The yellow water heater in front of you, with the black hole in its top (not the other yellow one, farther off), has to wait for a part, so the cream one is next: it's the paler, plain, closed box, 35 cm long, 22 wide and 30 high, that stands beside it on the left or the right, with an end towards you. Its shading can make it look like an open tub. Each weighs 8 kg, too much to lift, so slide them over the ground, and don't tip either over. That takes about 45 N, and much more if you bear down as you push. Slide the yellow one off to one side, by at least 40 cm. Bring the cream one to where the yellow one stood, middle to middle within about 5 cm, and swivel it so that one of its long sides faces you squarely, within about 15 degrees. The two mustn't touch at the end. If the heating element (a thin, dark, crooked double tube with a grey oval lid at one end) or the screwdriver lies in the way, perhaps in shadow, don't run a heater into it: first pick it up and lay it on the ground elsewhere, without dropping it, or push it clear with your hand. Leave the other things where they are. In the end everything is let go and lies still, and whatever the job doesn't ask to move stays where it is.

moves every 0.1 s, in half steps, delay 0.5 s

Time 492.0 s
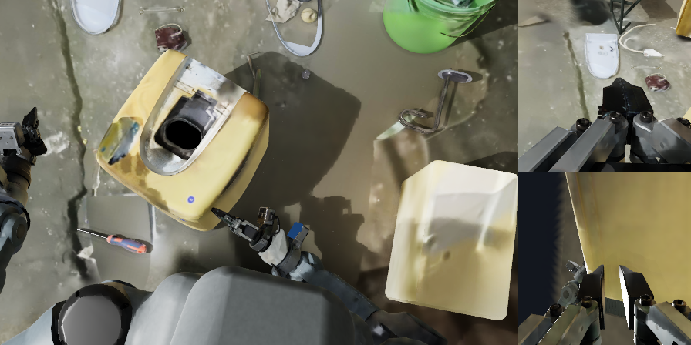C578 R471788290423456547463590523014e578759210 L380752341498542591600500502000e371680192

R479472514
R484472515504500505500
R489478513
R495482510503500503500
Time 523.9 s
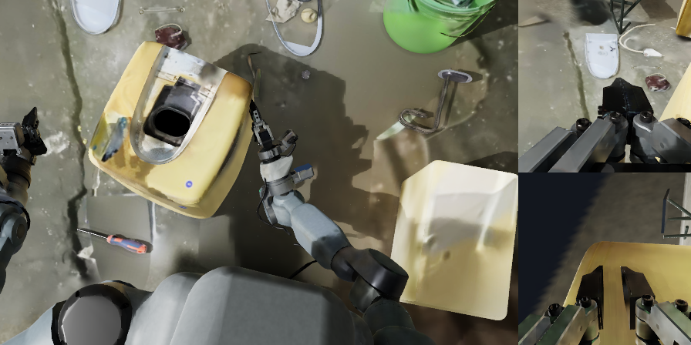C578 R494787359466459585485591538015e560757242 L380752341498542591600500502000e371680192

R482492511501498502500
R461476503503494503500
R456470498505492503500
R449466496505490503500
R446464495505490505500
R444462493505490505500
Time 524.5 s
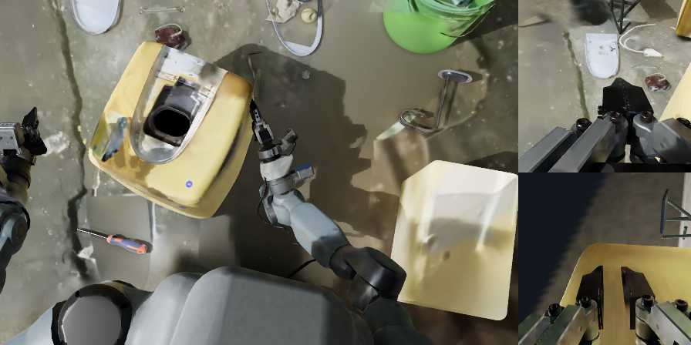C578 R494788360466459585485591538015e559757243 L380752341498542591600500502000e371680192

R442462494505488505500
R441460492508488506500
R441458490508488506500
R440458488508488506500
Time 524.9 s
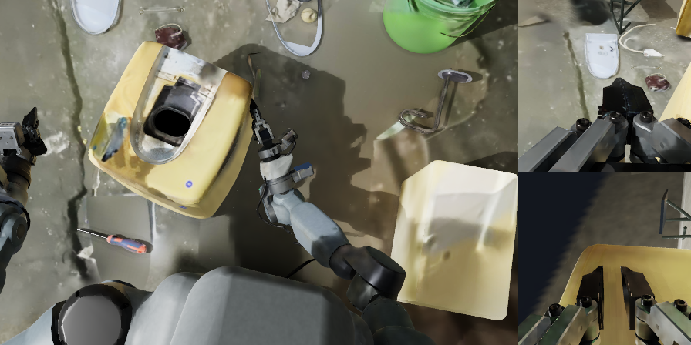C578 R494788360466460585485591538015e559757243 L380752341498542591600500502000e371680192

R438458489507488504500
R437458491505486505500
R436458493505486505500
R438458493508486506500
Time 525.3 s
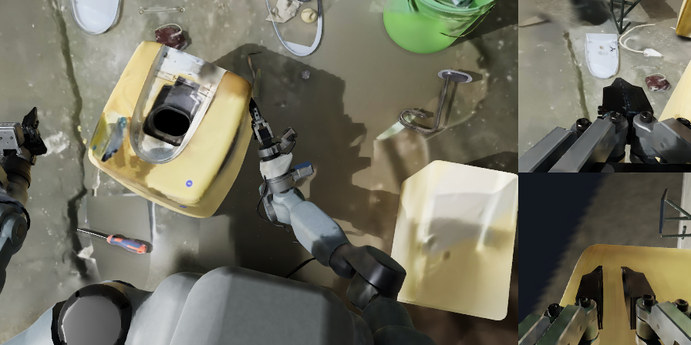C578 R494788361466460585485592537016e559757244 L380752341498542591600500502000e371680192

R436458493508484506500
R434460496505484505500
R432458497505484503500
R500500500500500500500
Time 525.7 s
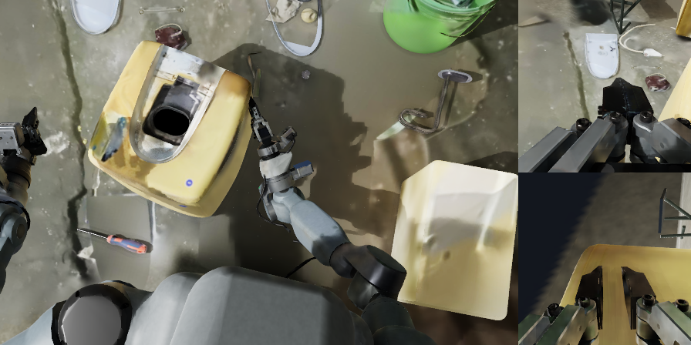C578 R493788362465460585485592537016e559757244 L380752341498542591600500502000e371680192

R500500500500500500500
R499498488
R500500492
R498502494e503500497
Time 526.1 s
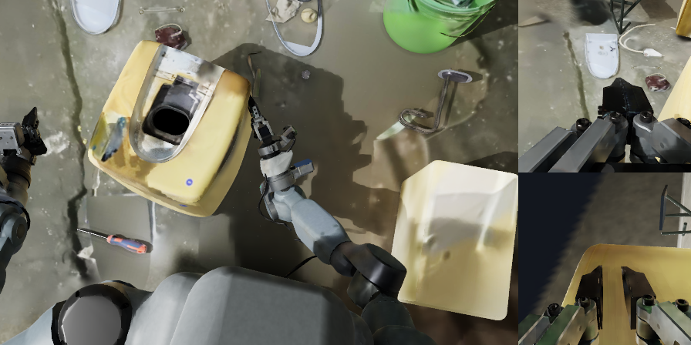C578 R493787362464460584484592537016e559756245 L380752341498542591600500502000e371680192

hold
hold
hold
hold
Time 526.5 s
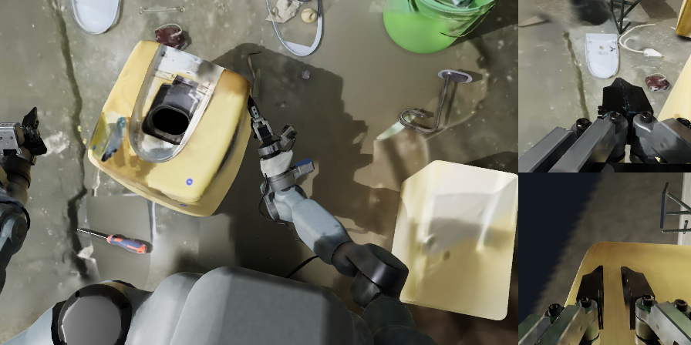C578 R493787361463460584484592537015e560756245 L380752341498542591600500502000e371680192

R503504512498500499500
R504508522496500499500
R484492515498496501500
R461474503503494503500
R455470496505492503500
R448466494505490505500
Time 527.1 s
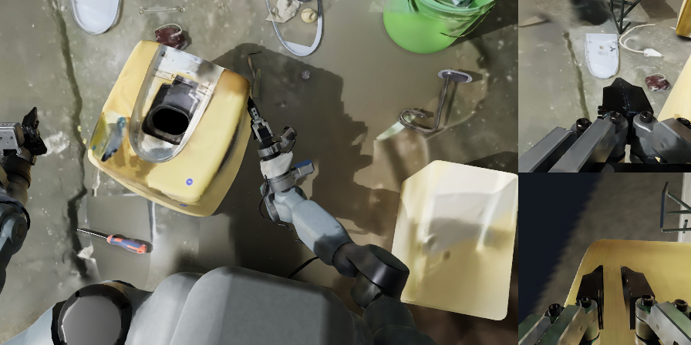C578 R493787361463460584484592536015e561756244 L380752341498542591600500502000e371680192

R446464493505490505500
R441462492507488504500
R439460490507488504500
R439460490506488507500
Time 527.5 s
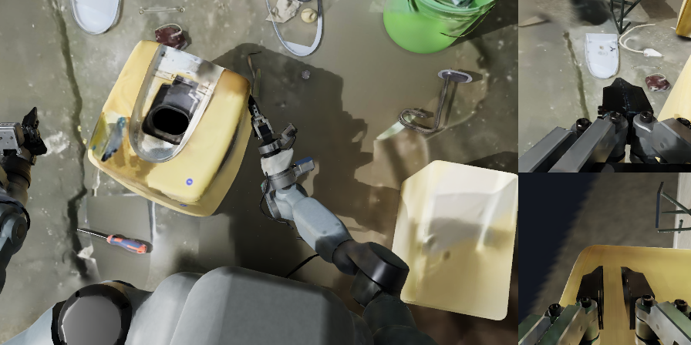C578 R493788363462462584485592535015e560756246 L380752341498542591600500502000e371680192

R437458489506488507500
R435456490508488506500
R435456490506488507500
R433458492506486507500
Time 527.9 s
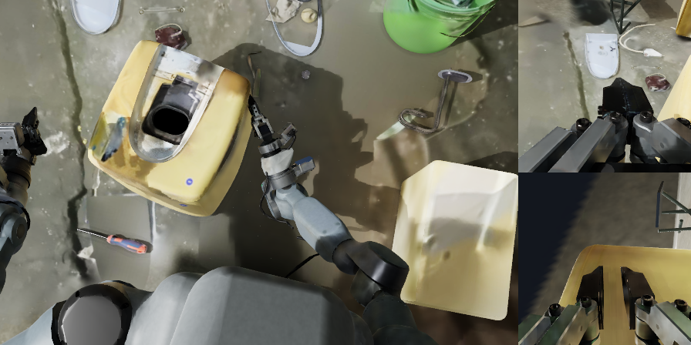C578 R493788363462462584485592535015e560756246 L380752341498542591600500502000e371680192

R433458492506486507500
R433458492505486505500
R431458493505484505500
R431458493505484505500
R433458492505484505500
R433460492505484505500
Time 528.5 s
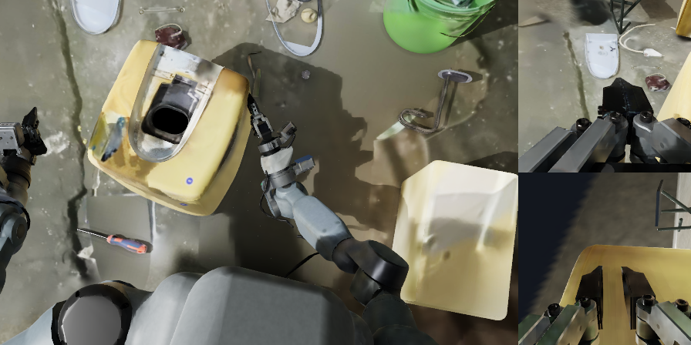C578 R492788364461462584484593534016e560756246 L380752341498542591600500502000e371680192

R431460493505484505500
R500500500500500500500
R500500500500500500500
R499496488
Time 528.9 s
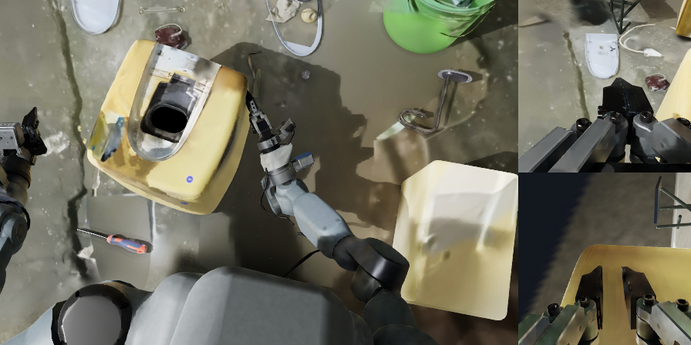C578 R491788365459463584484593533016e560755248 L380752341498542591600500502000e371680192

R500496492
R498498494e503500497
hold
hold
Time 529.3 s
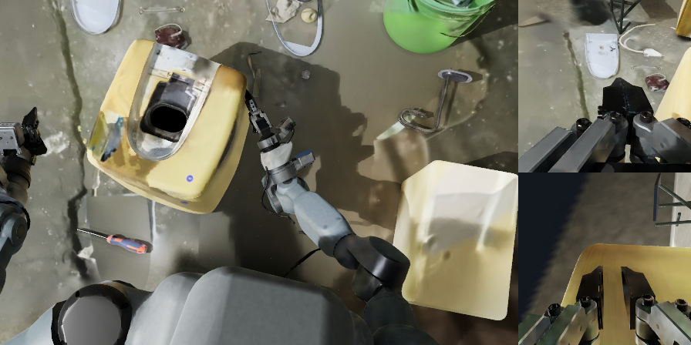C578 R491788366458464583484593533015e561755248 L380752341498542591600500502000e371680192

hold
hold
R503502510500494500500
R506502521498490501500
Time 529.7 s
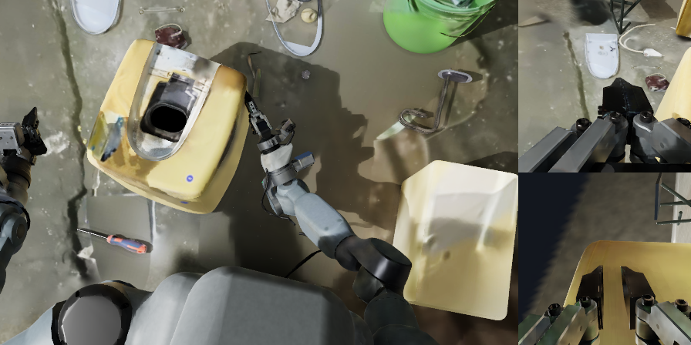C578 R491787364458463583483593533015e562755248 L380752341498542591600500502000e371680192

R484490515502490499500
R461474503505490503500
R457474494505490503500
R450470492505490503500
R445468491505490505500
R443466489505490505500
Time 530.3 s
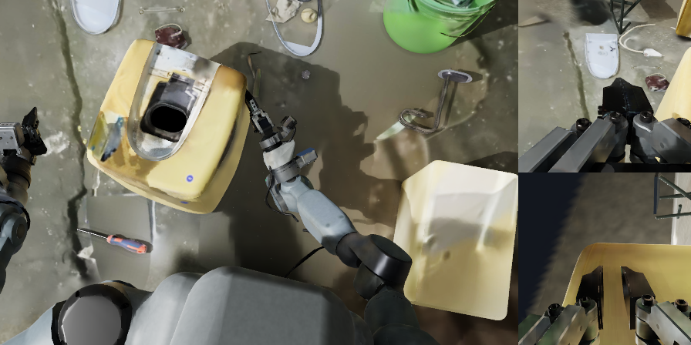C578 R491788366454464581481593531015e562754249 L380752341498542591600500502000e371680192

R440464488505490505500
R438462489505488505500
R438462487506488507500
R437460485506488507500
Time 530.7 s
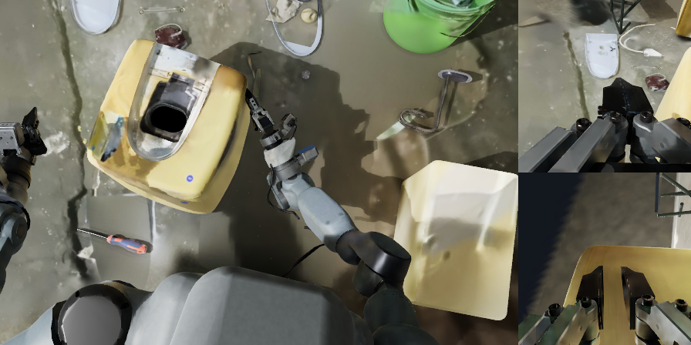C578 R491787366453463580481593532015e561753250 L380752341498542591600500502000e371680192

R435460485506486507500
R434460488506486507500
R433460490504486505500
R433462490504486505500
